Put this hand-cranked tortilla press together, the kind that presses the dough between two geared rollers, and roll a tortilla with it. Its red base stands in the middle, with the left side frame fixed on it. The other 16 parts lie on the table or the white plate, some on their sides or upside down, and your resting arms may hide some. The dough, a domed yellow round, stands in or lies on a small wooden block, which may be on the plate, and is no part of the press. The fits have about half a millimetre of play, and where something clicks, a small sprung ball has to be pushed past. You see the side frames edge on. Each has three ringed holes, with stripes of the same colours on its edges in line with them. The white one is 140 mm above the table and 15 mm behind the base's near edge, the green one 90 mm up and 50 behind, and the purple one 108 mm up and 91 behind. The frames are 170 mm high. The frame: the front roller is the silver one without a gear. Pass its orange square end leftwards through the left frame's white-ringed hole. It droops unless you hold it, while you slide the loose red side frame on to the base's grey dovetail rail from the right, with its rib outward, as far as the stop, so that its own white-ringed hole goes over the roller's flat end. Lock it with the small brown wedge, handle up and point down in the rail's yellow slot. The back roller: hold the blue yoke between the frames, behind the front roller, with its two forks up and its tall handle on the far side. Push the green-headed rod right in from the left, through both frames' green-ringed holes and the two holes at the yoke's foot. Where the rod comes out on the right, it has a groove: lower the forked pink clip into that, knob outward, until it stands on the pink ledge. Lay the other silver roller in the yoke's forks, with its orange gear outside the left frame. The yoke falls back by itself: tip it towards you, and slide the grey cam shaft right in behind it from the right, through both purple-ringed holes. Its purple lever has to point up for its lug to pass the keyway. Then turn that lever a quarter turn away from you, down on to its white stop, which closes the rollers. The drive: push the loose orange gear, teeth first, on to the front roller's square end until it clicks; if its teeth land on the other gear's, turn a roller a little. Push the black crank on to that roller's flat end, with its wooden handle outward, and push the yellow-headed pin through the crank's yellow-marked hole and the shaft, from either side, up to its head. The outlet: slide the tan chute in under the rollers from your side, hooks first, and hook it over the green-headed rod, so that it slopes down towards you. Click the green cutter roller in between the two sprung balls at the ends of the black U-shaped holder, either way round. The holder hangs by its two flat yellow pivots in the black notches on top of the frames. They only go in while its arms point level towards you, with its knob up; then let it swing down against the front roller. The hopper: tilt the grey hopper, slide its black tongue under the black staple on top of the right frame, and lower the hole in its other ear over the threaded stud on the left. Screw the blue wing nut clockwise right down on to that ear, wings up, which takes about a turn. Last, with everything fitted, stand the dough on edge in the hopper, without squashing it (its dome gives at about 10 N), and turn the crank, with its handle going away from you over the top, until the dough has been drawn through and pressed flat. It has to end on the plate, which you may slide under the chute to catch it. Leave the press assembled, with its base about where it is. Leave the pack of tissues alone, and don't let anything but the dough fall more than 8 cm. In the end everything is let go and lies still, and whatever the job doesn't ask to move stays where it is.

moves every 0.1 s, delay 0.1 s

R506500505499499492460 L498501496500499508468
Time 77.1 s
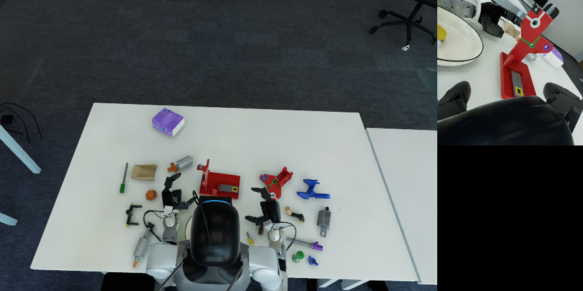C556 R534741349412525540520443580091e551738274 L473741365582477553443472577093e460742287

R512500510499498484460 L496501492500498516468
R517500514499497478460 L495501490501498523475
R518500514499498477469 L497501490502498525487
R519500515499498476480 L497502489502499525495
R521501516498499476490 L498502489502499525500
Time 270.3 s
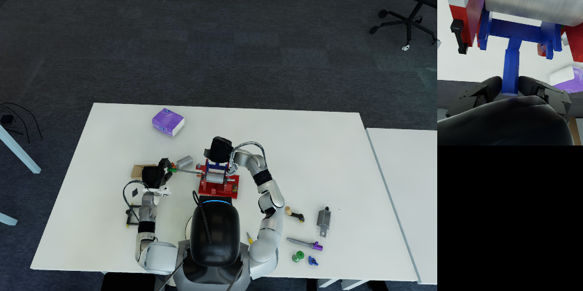C556 R503720395500578563400503496018e546702334 L455740382545564562508428569015e443735302

L508501499
L508501499
L508501499
L509501500
L510501500
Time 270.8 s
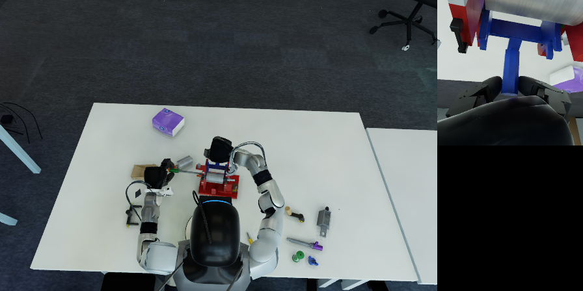C556 R503720395500578563400503496018e546702334 L457740382545565562507429570015e444736301

L510502500
L507501500
L504501499
L504501499
L504501499
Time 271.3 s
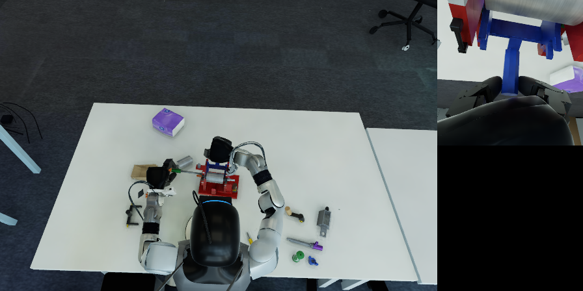C556 R503720395500578563400503496018e546702334 L459740381544565562508428569015e445737301

L503501500
L503501500
L503502500
L503502500
L503501500
L503502500
L503501500
L503502500
L503502500
L503502500
L503501500
L509502499
L514502498
L519502497
L519501496500500501490
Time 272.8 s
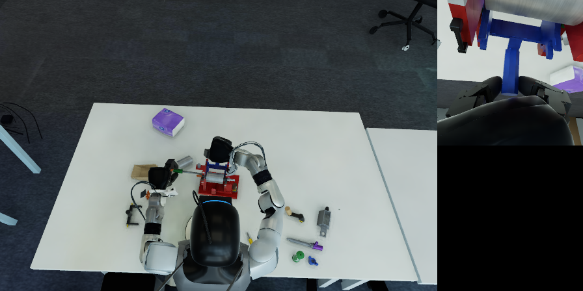C556 R503720395500578563400503496018e546702334 L463740381545564562508428569015e447738301

L518501497
L518500497
L517500498501500501490
L516500498
L513501499
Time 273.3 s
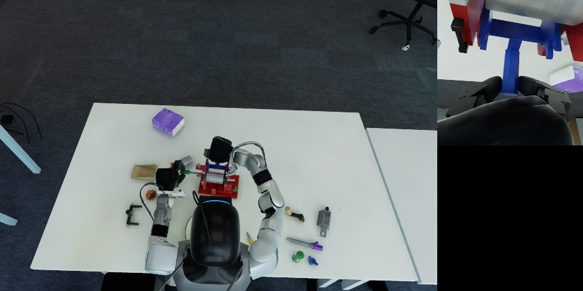C556 R503720395500577563400503496018e546702334 L469740380544564562507428569015e451739300

L512501498
L512501498
L512501498
L511501498
L508501498
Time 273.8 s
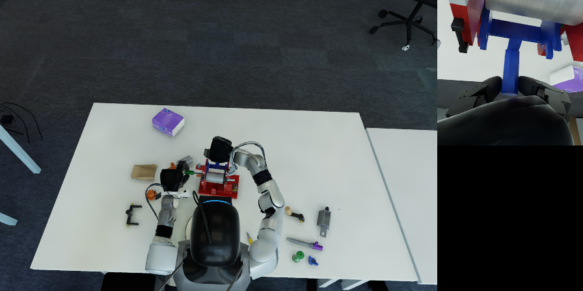C556 R503720395500577563400503496018e546702334 L472740380544564563506428569015e453740300

L506501498
L504501499
L504501499
L504501499
L504501499
L504501499
L504501499
L503501499
L502501499
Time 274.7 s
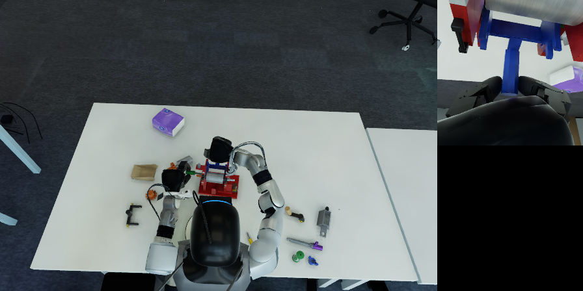C556 R503720395500578563400503496018e546702334 L473740380544564563507427568015e454740300

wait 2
L502501499
L504502499
L505501498
L505501498501500500490
L506500498
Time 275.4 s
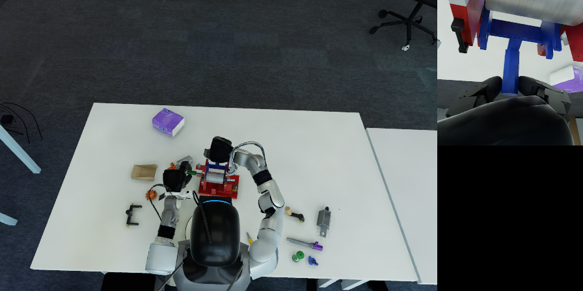C556 R503720395500578563400503496018e546702334 L474740379543564564507427568015e455740300

L506499499
L506499500
L506500500
L507500500
L507501500
